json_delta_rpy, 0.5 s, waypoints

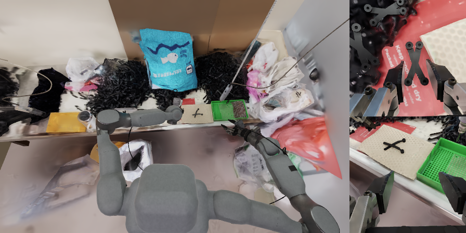R 457 -335 154, 64 50 -59, 61 -79 0, 59. L 596 -35 31, 48 -9 -87, -19 -98 0, 27. Camera 34 -12 1203, 40 0 -92, 4 -100 2

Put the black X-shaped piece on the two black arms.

{"right": {"position": {"x": 0.0, "y": 0.1, "z": 0.1}, "grip": 0.60}, "left": {"position": {"x": -22.9, "y": -101.0, "z": 37.4}, "rotation": {"roll": -0.1, "pitch": -0.6, "yaw": -7.8}, "grip": 0.16}}
